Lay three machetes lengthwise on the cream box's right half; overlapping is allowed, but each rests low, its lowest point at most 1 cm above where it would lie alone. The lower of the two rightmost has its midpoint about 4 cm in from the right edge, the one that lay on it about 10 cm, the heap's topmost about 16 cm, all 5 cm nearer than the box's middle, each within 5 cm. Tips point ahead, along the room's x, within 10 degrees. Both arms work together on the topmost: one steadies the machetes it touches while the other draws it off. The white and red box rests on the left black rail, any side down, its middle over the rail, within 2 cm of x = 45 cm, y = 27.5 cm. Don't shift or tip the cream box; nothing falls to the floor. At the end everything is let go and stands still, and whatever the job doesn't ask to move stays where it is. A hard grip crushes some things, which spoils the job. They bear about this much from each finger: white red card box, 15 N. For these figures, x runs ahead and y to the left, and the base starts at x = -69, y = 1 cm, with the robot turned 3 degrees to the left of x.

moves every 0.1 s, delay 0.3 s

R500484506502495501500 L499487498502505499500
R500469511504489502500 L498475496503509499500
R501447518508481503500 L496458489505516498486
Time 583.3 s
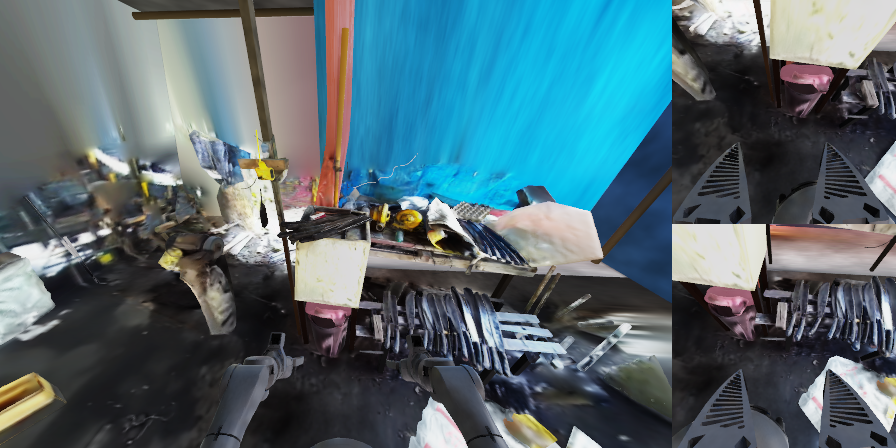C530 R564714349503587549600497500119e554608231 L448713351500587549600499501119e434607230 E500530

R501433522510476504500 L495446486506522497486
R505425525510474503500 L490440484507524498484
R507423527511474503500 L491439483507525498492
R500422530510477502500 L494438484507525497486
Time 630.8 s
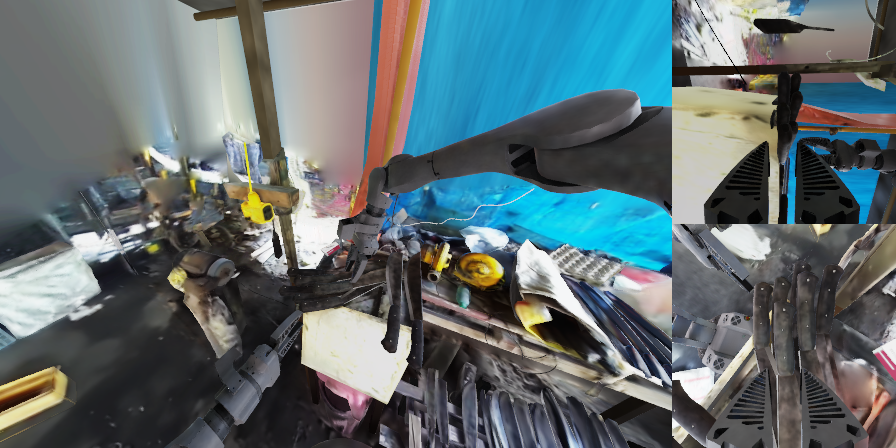C531 R515627372475597494471499596046e588519316 L476636341547506588503400506041e417587193 E500530

R499501499
R499501499
R499501499
R499501499
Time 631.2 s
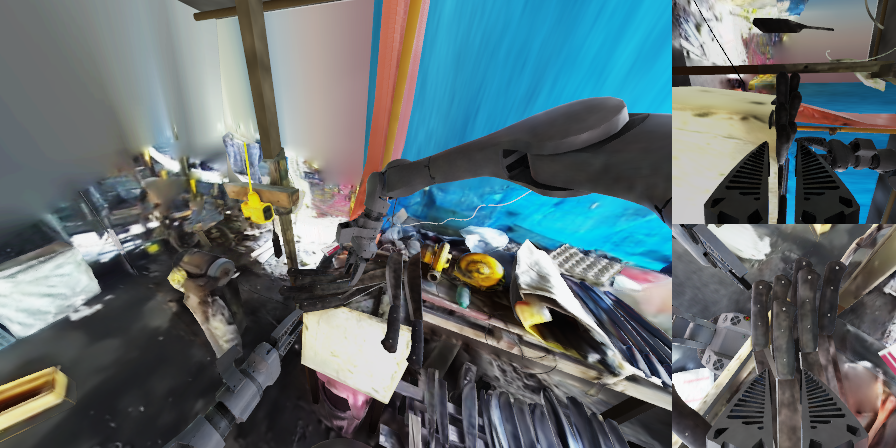C531 R514629372475596494471499596046e587520316 L476635341547506588503400506041e417587193 E500530

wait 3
R501505499 L502500505
R502509499 L504501510
R500513499 L506501516
R499516500 L508502519
R499516500 L508501519
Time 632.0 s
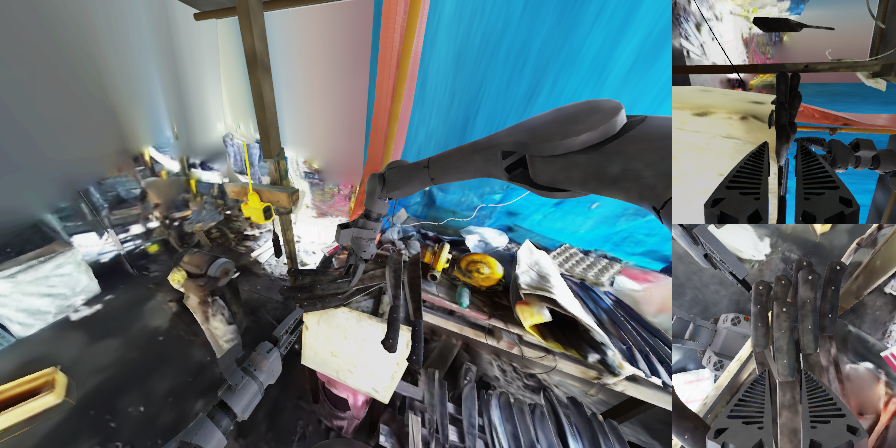C531 R514630372474596493471499596046e587521316 L477635343547506588502400506041e417588195 E500530

R499515500 L507501518
R500511500 L504501513500499501495
R501508500 L502501508500500501495
R501506501 L501501503500500501494
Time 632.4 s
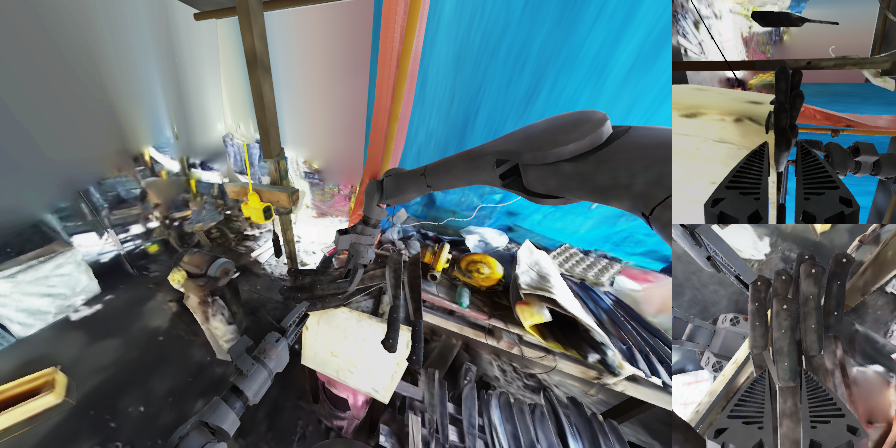C531 R513635371474596493471499596046e586524317 L481636350547506588502400506041e419592199 E500530

R501505501 L501502500500500500494
R502504501 L501502499500500500494
R502502502 L500502499500500501494
R502502502 L500501499501500501494
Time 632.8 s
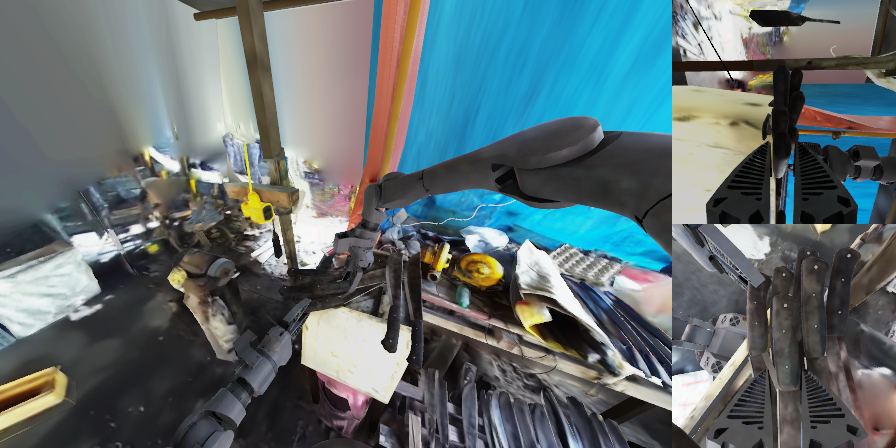C531 R512637371474596493471499596046e586525317 L481636352547506588502400506031e419594201 E500530

R502502501 L500501500500500500494
R503502500 L500501500500500500495
R502501500 L500501500500500500495
R501500501 L500500500500500500507
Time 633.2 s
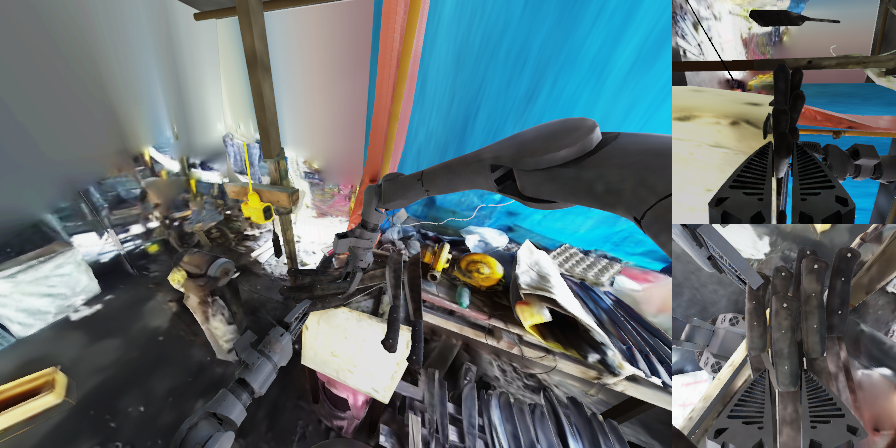C531 R512637371474596493471499596046e586525317 L481636352547506588502400506028e420594201 E500530

hold
hold
hold
hold
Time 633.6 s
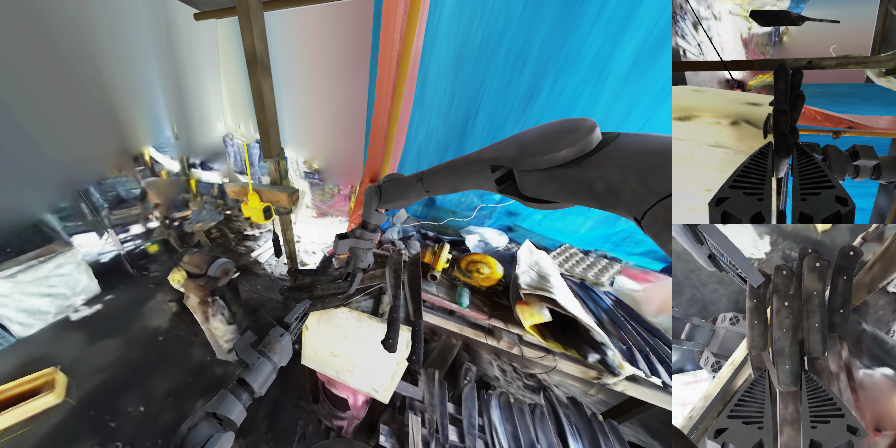C531 R512638371474596493471499596046e585525317 L481636352547506588502400506028e420594201 E500530

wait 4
R500500501500500499495
R500500501500500499495
R500501500500500500483
R501501500500501500486
R500501501500500500478
R499500501500500500479
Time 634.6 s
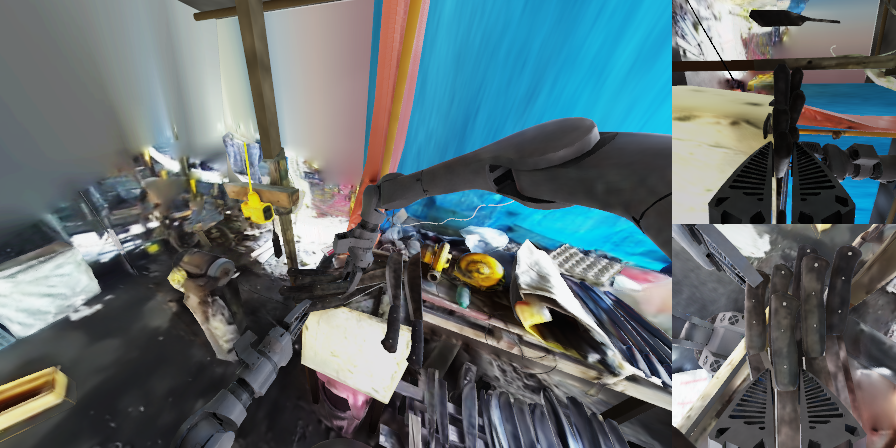C531 R512638372475597494471499596036e585525317 L481636352547506588502400506028e420594201 E500530

R499500501499500500476
R499500500499500500476
R492496499500500501476
R487491498500499503490
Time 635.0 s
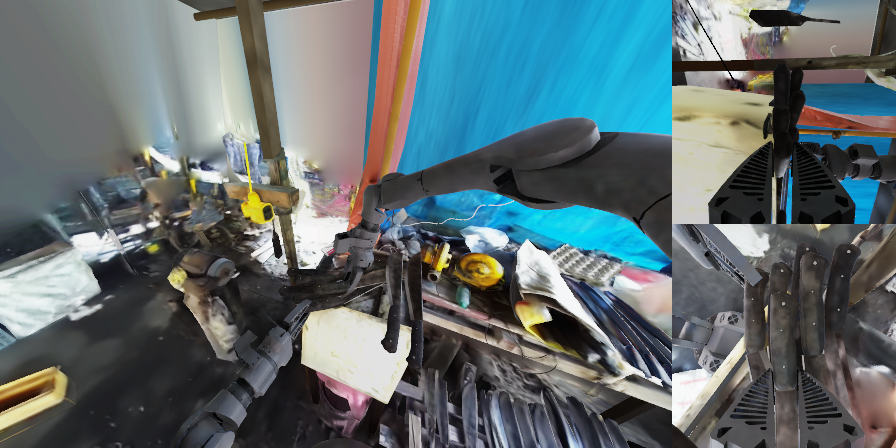C531 R513638372475597494471499596035e585525317 L481636352547506588502400506028e420594201 E500530

R475486492499499504490
R467483488499498505490
R463484485499498504490
R463484486499498504490
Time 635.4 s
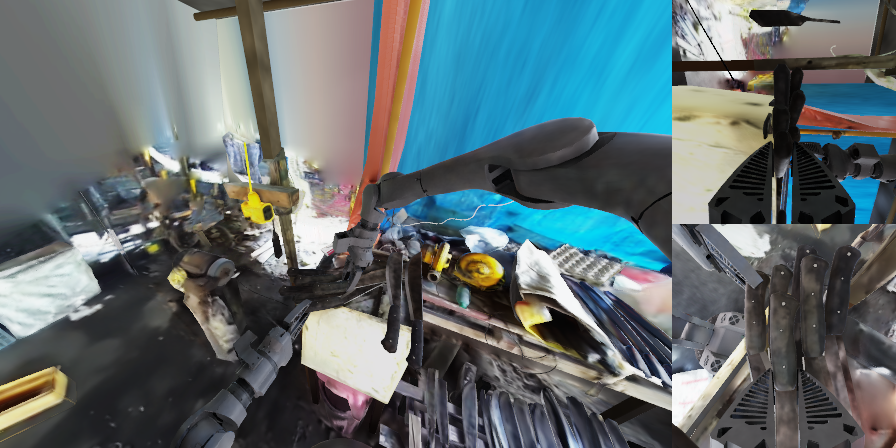C531 R510636371474596493471499596035e584525317 L481636352547506588502400506028e420594201 E500530

R462484485499498504490
R461484484499498503490
R460484484500498503490
R460484483500498503490e487503502
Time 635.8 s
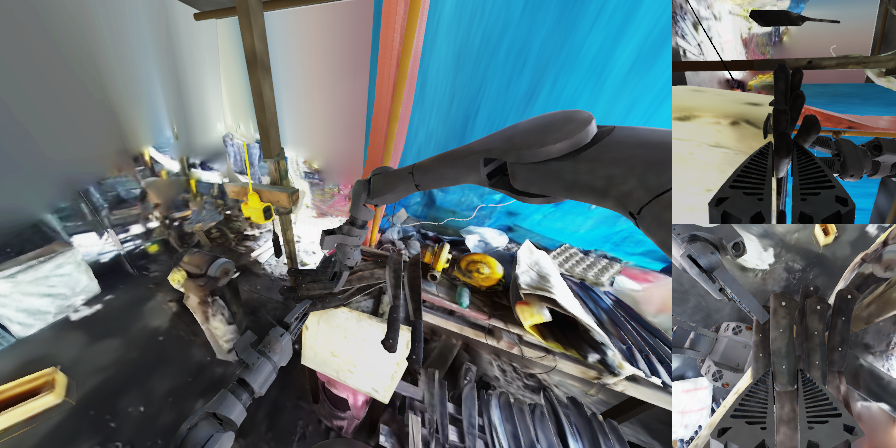C531 R497631365470595490468500595035e580523318 L481636352547506588502400506028e420594201 E500530

R466486485499498503490e489505502
R473492485
R480494489
R481493492499499502490
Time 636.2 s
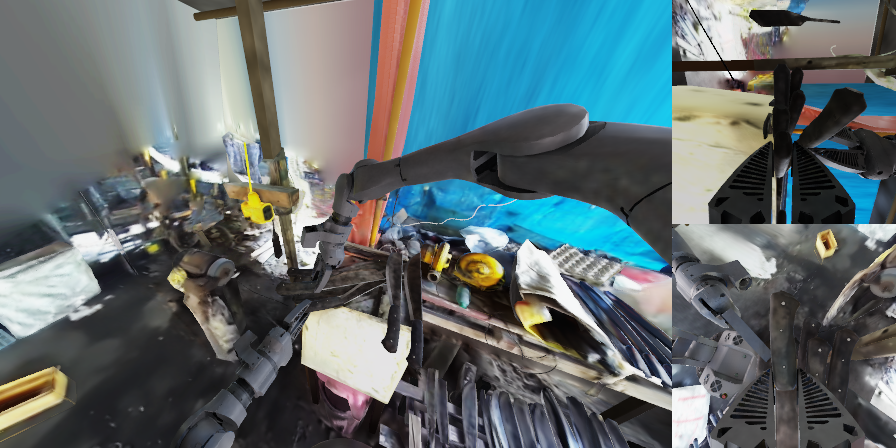C531 R483625359467594489465499594035e575522319 L481636352547506588502400506028e420594201 E500530

R489495496
R492496497
R494497497
R494497497
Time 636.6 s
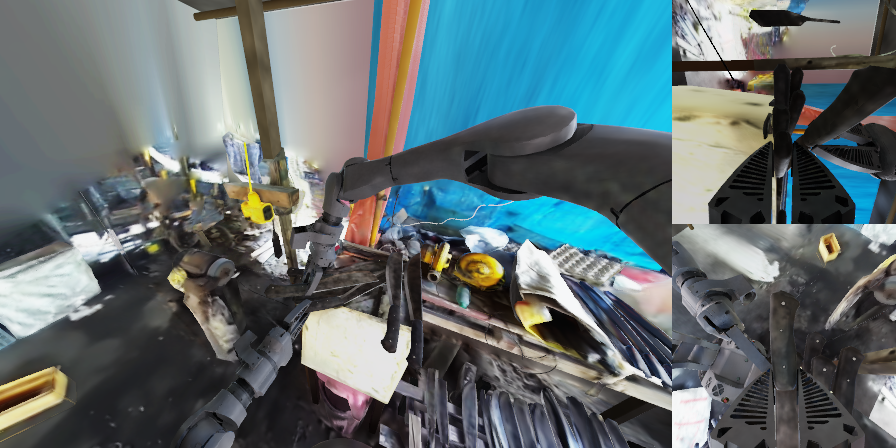C531 R478624357467594488465499594035e572523319 L481636352547506588502400506028e420594201 E500530

R494497497
R494497497
R496498498
R497499499
hold
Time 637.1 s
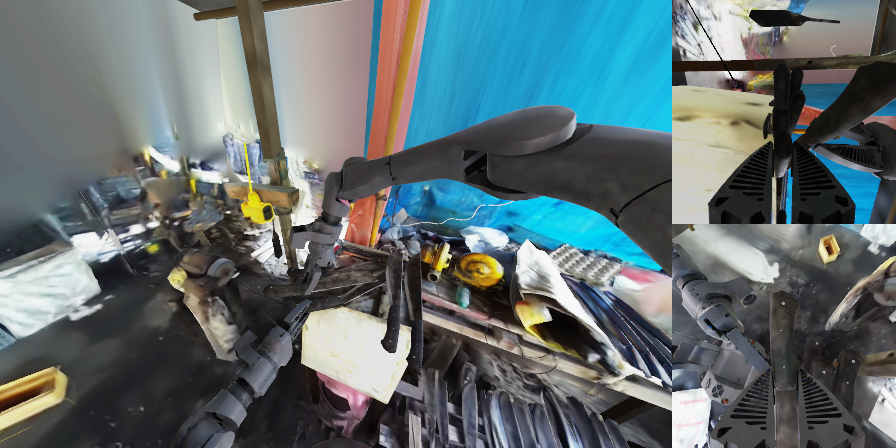C531 R478623356466593488465499594035e572523319 L481636352547506588502400506028e420594201 E500530

hold
hold
hold
R505497501502497496490
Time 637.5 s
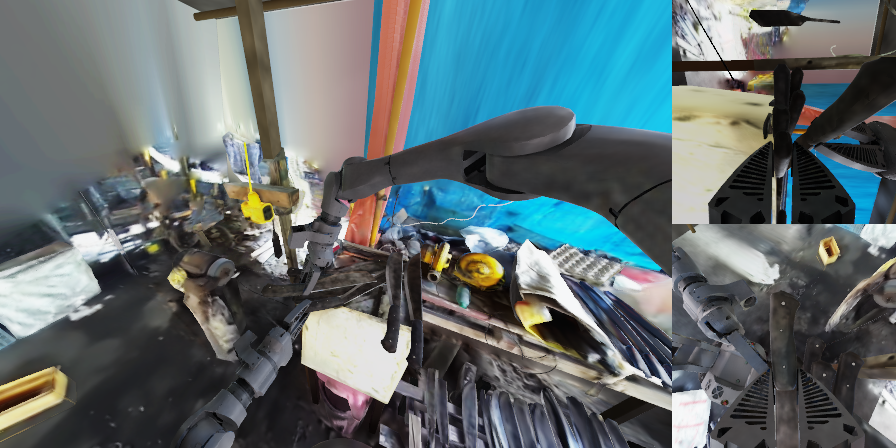C531 R477623356466593488464499593035e572522319 L481636352547506588502400506028e420594201 E500530

R511495501504494492490
R533497505507485490490 L500501500500500500514
R552501506508479490490 L500501500500500500510
R560502504506475492490 L495500490500500500511
R562502503505474493490 L490499480500500500506
R565506503504474492490 L486499469
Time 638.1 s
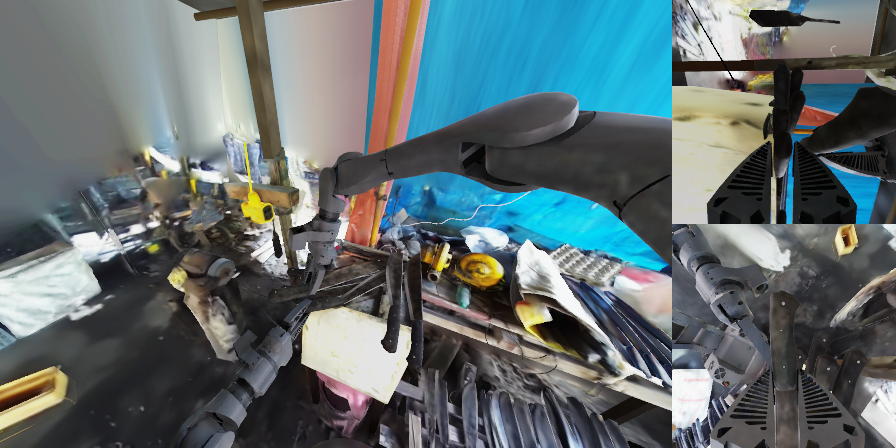C531 R487622355479597489447498585035e573518318 L481636352547506588502400506038e419593199 E500530

R565508502502475491490 L483499463
R565511502500476490490 L485500464
R565514503499476489490 L488501468
R555517502499481490490 L491501477
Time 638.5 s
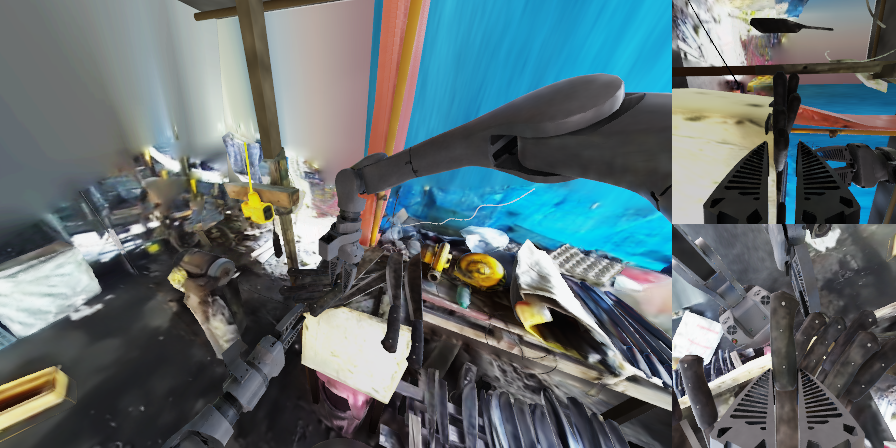C531 R512625355494599488420502560035e581515317 L475634342546505588503400505043e417588194 E500530

R544519500499485492490 L493501484
R526519500499492495490 L496500492
R514520500499498498490e492498502 L499499497
R507517500e491494501
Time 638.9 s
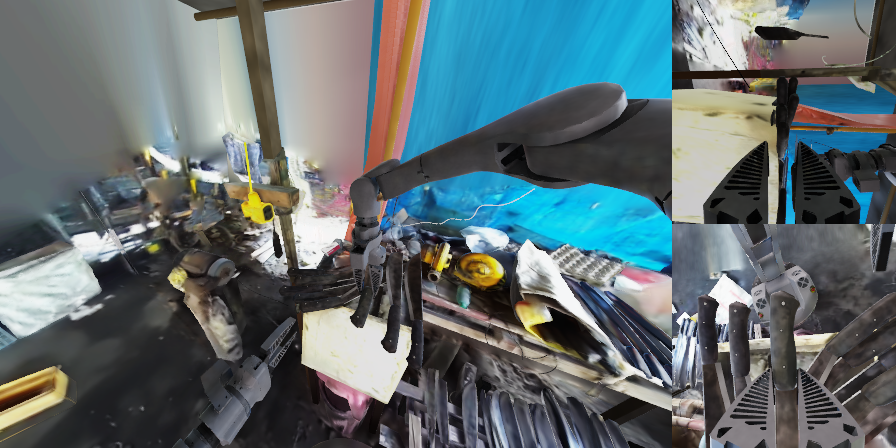C531 R533631356510599488407513535035e584517316 L471635332547506588503400505043e416581188 E500530

R502508503
R501503503
R504503501
R504502501
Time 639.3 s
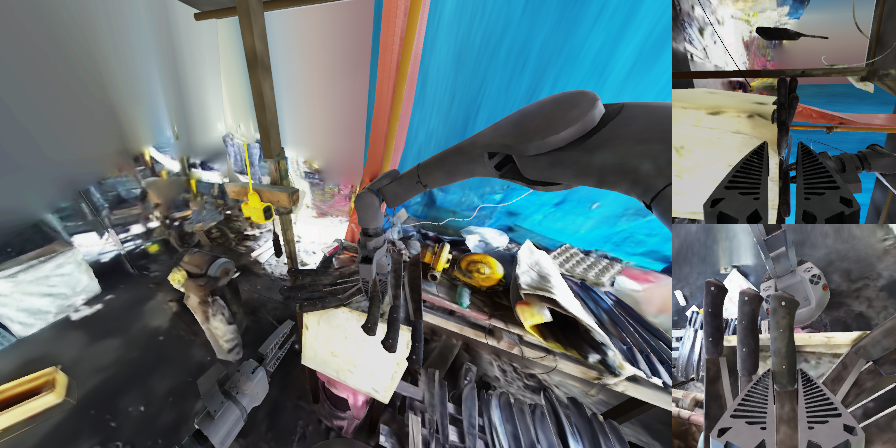C531 R536637356511598487407515533035e582517317 L471635332547506588503400506043e415580187 E500530

R504502501
R504502501
R504502501
R502501501
R502501501
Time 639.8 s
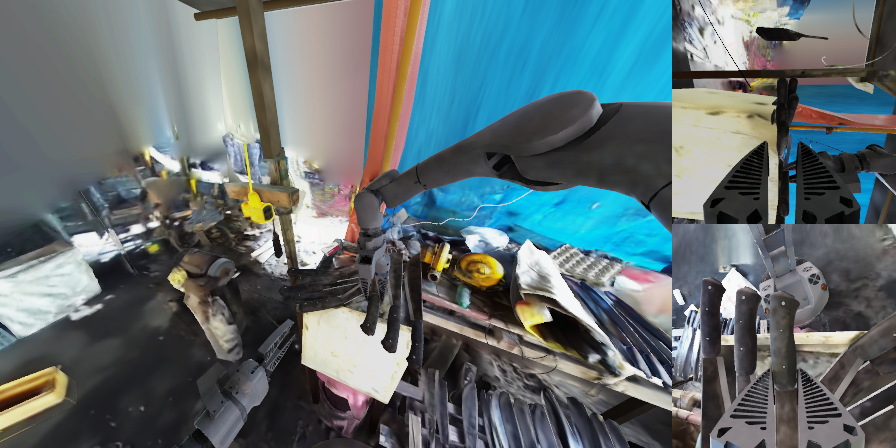C531 R536637356511598487407515533035e582517317 L471634332547506588502400506043e415580187 E500530

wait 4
R500501500
R500503500
R500504500
R500504500e493494500
R500502501500500500514e493493500
R497497501
